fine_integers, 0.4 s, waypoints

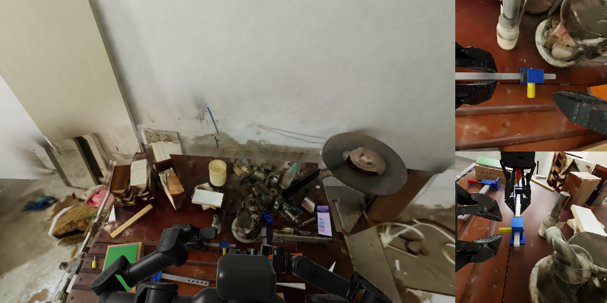R 305 29 98, 31 70 -64, 14 -70 -70, 26. L 345 149 60, 15 -37 -92, -99 -3 -15, 12. Camera -92 34 1226, 68 4 -74, 7 -100 1
30495,2930,9778,-23091,-74,-4435,2628,34453,14889,6049,20770,-20673,5639,1210

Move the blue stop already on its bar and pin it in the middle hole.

30640,-1641,14387,-23085,-113,-4495,2776,34451,14874,6047,20773,-20675,5637,0
